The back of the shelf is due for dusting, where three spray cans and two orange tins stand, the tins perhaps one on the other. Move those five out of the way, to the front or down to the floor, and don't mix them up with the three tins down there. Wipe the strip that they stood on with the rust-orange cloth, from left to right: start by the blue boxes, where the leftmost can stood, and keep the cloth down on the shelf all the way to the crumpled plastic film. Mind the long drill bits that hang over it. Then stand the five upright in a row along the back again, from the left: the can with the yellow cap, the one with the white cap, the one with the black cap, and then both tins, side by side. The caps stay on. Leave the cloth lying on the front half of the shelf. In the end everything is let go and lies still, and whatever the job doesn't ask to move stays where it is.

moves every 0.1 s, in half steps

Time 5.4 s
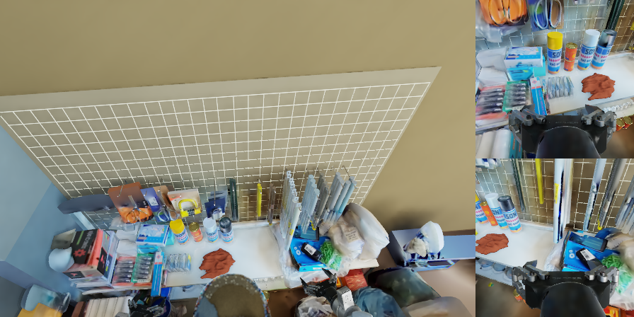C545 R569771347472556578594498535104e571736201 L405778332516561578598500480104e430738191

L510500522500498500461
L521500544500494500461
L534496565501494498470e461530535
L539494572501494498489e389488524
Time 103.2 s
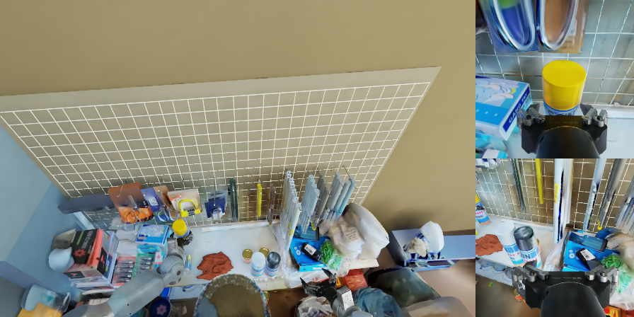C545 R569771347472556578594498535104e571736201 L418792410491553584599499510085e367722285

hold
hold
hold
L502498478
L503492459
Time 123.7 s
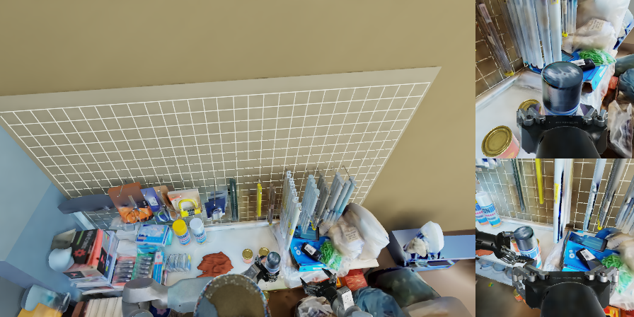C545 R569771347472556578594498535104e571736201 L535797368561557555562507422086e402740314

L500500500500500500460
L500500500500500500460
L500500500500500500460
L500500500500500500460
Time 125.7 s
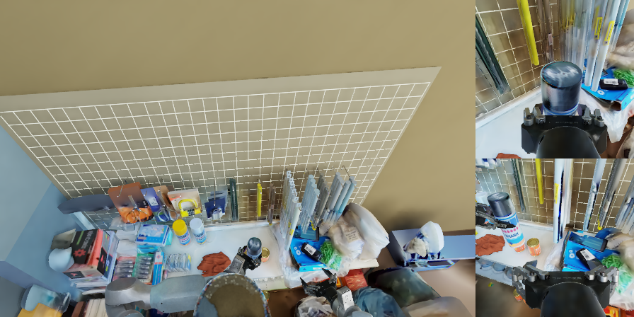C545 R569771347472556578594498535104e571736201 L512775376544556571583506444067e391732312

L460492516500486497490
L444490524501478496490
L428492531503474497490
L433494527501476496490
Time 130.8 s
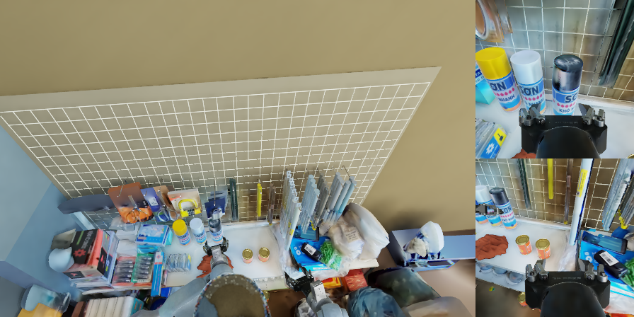C545 R550780355475558577594498533070e576741207 L461788396482553583597499523080e400756288

R454516511 L488490461e484510447
R459520512497498500500 L477496465498508499500
R449526520497500497500 L460490464500510500500
R431528523497500500500e507538545 L442488454499512502500e429464433
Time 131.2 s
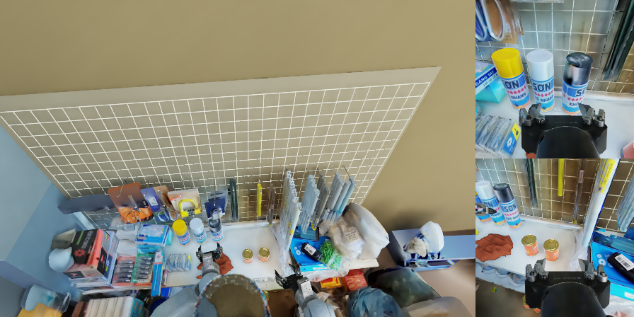C545 R541784358475560576594497533070e578746212 L455786388487554583599499516080e391753277

R454518514e518518531 L472492471500508500500e464484449
R456520513498498499500 L469492472500508500500
R448526519497500497500 L461492462501512498500
R431530523e578518588 L441486456502512501500
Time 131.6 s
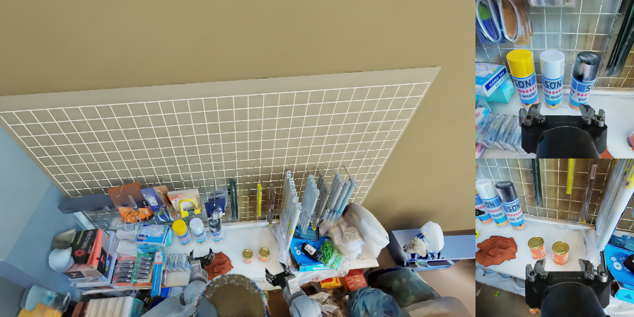C545 R531788362476561576595498532070e582750221 L446785382493553584600500509080e380745267

R459520512e567506566 L469492472500508500500
R456520513498498499500 L471492473500508500500e464456462
R446526520497502497500 L461492462500510500500e449432452
R430532522e516532587 L440490453499510502500
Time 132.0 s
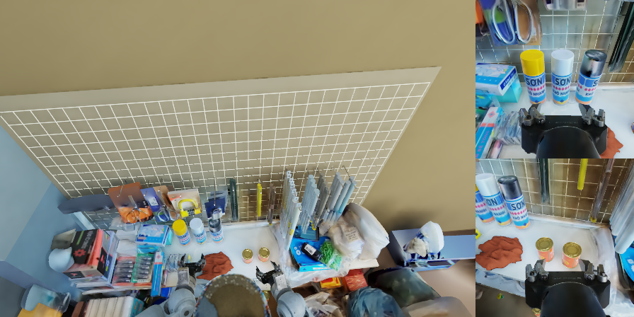C545 R521793366477562575595497531070e589754234 L438783375498553585600500502080e369732259

R460520514 L469492472499508502500
R459520512 L468492473499508502500
R449526520498500499500e487528559 L460492464500512500500
R431532523496500499500e483532577 L441490456500512503500
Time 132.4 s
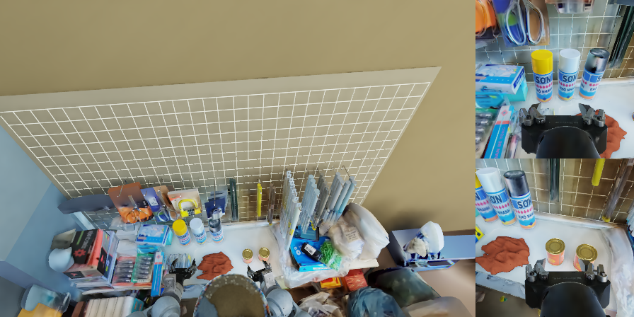C545 R511798369477563574595497532070e589758245 L430781368504553585600501495080e360713254

R460518516 L467496470499508502500
R483508504 L467496470499508502500
Re525492526 L458492463500510500500
Re534488534 L445494457499512502500
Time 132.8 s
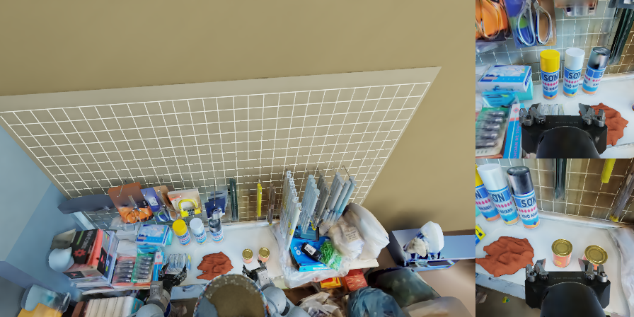C545 R507799370477564574595497532070e589760252 L421779362509553585599501488080e356692253

L467500467497508500500
L471502473497506503500
Re528486532 L476500475499506502500
Re539482543 L471502476499506502500
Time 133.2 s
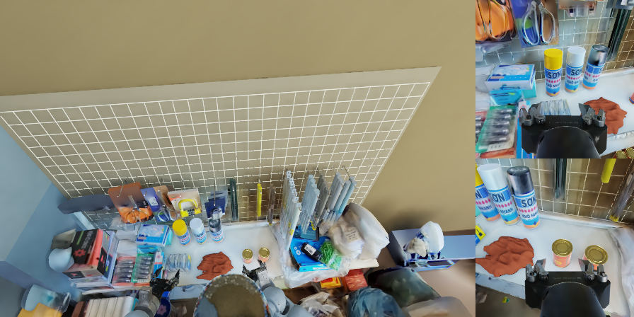C545 R507799370477564573595498532070e592759255 L416778358513553584599502484080e356677254

R503498503 L475502479
L479502482497502500500
Re530482538 L486502486e506468515
Re538478548 L488502490499502502500
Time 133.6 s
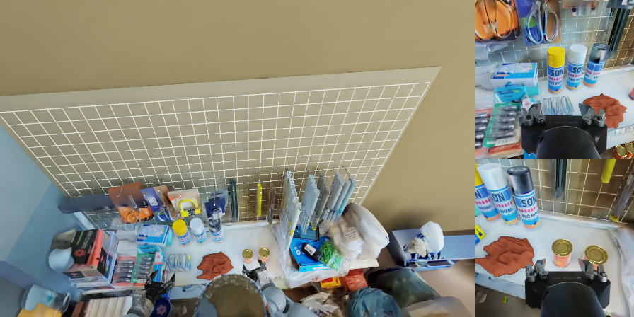C545 R507799370477564574595497532070e597756260 L412778354515554583598502481080e357668257

L491502492
L490500494500502500500
Re526482535 L489500491
Re531478544 L488502490500502500500
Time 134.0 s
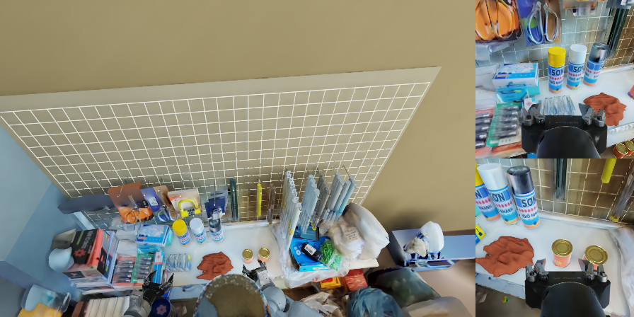C545 R507799370477564574595497532070e600754265 L411777353516553583598502480080e357665258

L494502492
L494504495
hold
hold
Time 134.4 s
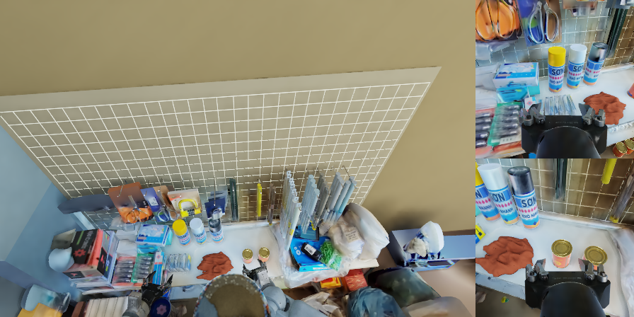C545 R507799370477564574595497532070e601753267 L410777352516553583598502479080e358664258

hold
hold
hold
hold
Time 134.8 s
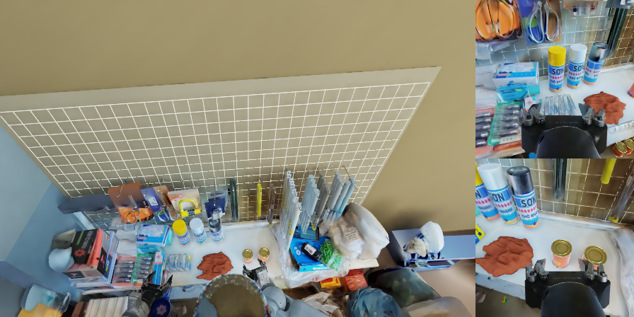C545 R507799370477564574595497532070e602753268 L410778352516554583598502479080e358663258

hold
R495520525500500500495
R491534542500500500495
R493538546
R494530539e491504542
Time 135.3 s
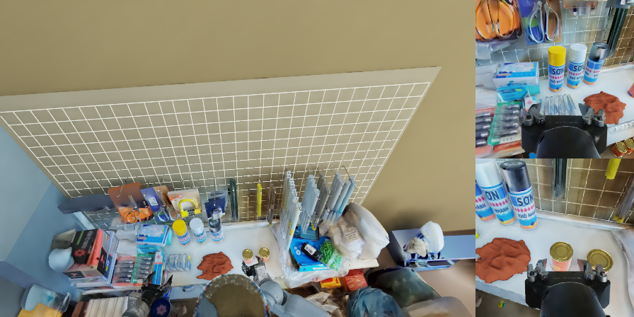C545 R506804377477564574595497532066e599755272 L410778352516554583598502479080e358663258

R494524532e497498544
R495520527
R498518522
R494512513
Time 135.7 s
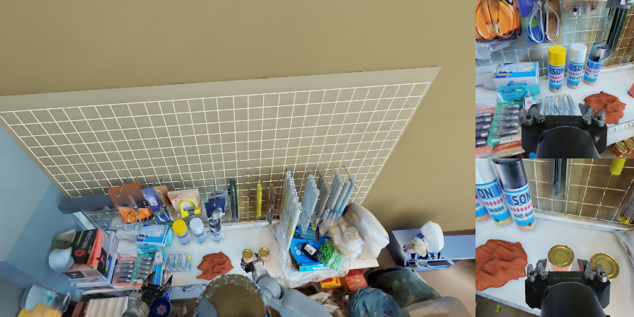C545 R505807382477564574595497532066e598755278 L410778352516554583598502479080e358663258

R495510512e502494525
R494510510e504492529
R501508514
R501510511
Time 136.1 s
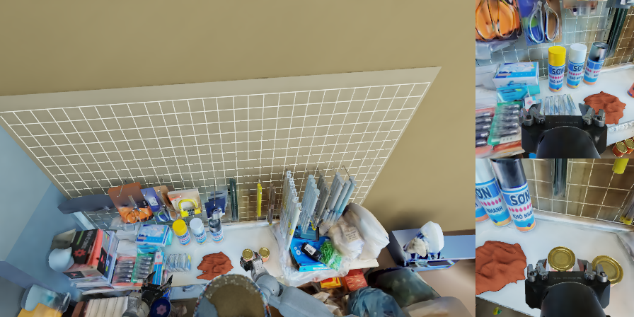C545 R504809384477564574595497532066e598754282 L410778352516554583598502479080e358663258

R498510509
R494508508
R496504505e502494517
R497502503e504492517
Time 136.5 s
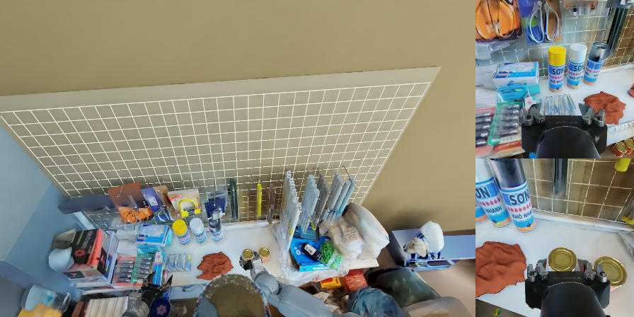C545 R503810385477564574595497532066e598754284 L410778352516554583598502479080e358663258

hold
hold
R503504500
R503504500
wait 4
R500500500500502500460
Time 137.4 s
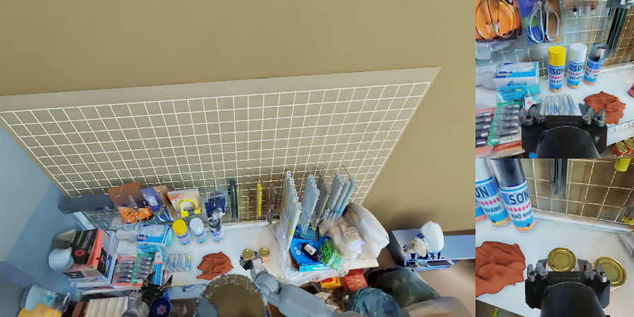C545 R504810386477564574595497532061e598753285 L410778352516554583598502479080e358663258

R500500500500502500460
R498500499499500502460
R497500500499500502460
R498500499500500500460
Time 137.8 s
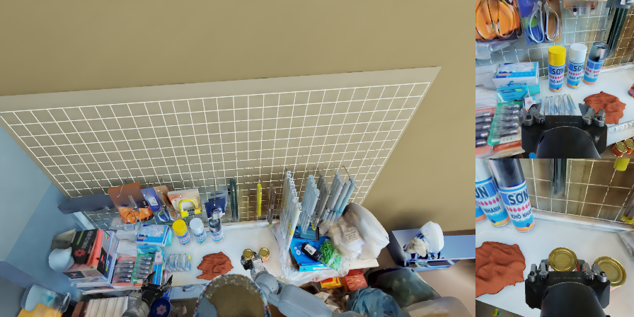C545 R503810386477564574595497532055e598753285 L410778352516554583598502479080e358663258

R500500500500500500460
R500484497
R498468496
R479464519502494501490
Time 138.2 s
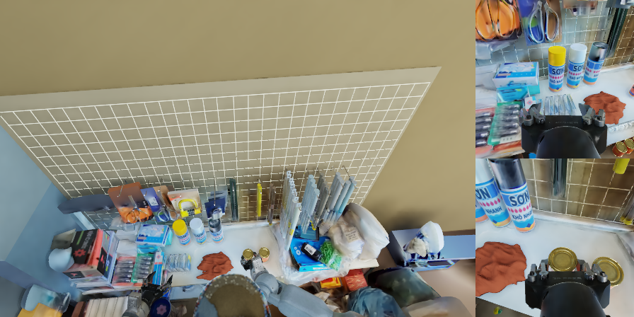C545 R503808385477565573595497533055e598753286 L410778352516554583598502479080e358663258

R463470542503490500490
R456480559503488500490e482492568
R452492561503486500490e481486576
R461494559503488497490
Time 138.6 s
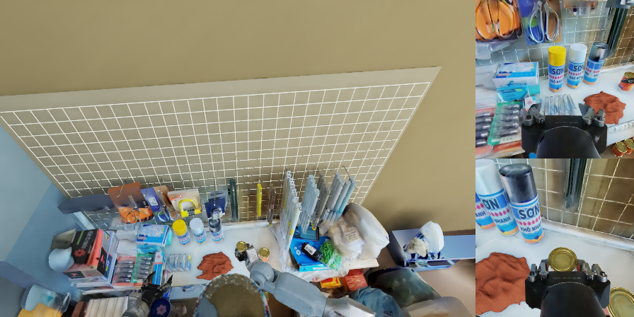C545 R494805395471564571591496541055e595752297 L410778352516554583598502479080e358663258

R463496557501492498490
R459496562500494500490
R469498552500494500490e478482557
R475496549e484478557
